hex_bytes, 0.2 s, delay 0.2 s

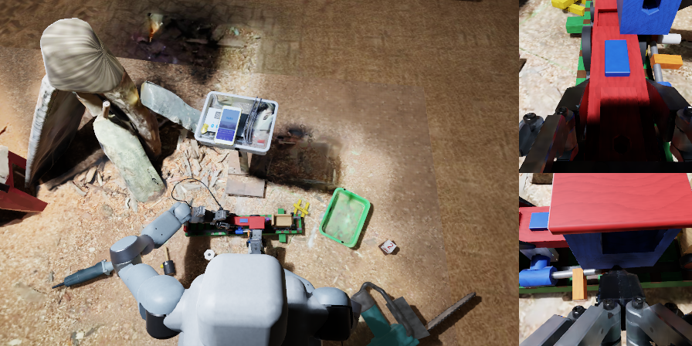R -14 1449 311, 0 74 67, 100 -1 1, 0. L -106 1465 370, 87 50 0, 1 -3 -100, 44. Camera 1568, 0 92 40, 100 0 0

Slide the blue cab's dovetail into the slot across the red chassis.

8217F7822800800800FFF800800800800800800FFF
